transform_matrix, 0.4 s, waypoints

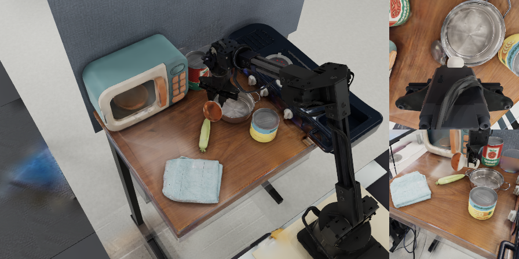R 396 3 72, -2 -1 -100, -86 -51 2, 17. Camera -85 380 790, 49 -32 -81, -54 -84 0
matrix: 0.505 -0.863 -0.018 0.396 -0.863 -0.505 -0.009 0.003 -0.001 0.020 -1.000 0.072; gripper: 0.017

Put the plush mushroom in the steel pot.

matrix: 0.494 -0.869 -0.001 0.398 -0.869 -0.494 -0.012 -0.042 0.010 0.007 -1.000 0.075; gripper: 0.010
